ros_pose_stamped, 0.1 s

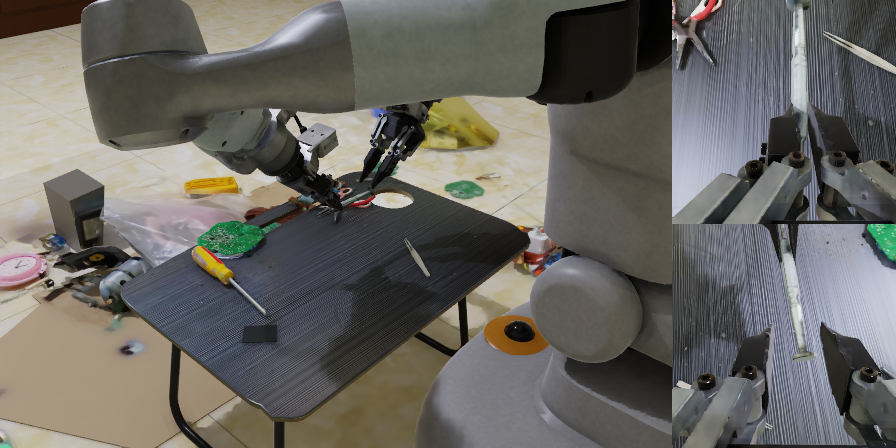R 431 -29 130, 6 67 -74, 99 -14 -5, 28. L 435 44 106, 1 -67 -74, -100 -1 0, 8. Camera -274 767 658, 61 -62 -50, -71 -70 0
right_pose: {position: {x: 0.4314, y: -0.0288, z: 0.1305}, orientation: {x: -0.710, y: -0.604, z: -0.259, w: 0.253}}
right_gripper: {position: 0.0278}
left_pose: {position: {x: 0.4345, y: 0.0439, z: 0.1057}, orientation: {x: 0.661, y: -0.658, z: 0.257, w: 0.252}}
left_gripper: {position: 0.0077}

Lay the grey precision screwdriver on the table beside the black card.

right_pose: {position: {x: 0.4157, y: -0.0400, z: 0.1233}, orientation: {x: -0.790, y: -0.519, z: -0.243, w: 0.217}}
right_gripper: {position: 0.0276}
left_pose: {position: {x: 0.4090, y: 0.0895, z: 0.0894}, orientation: {x: 0.660, y: -0.659, z: 0.255, w: 0.252}}
left_gripper: {position: 0.0000}
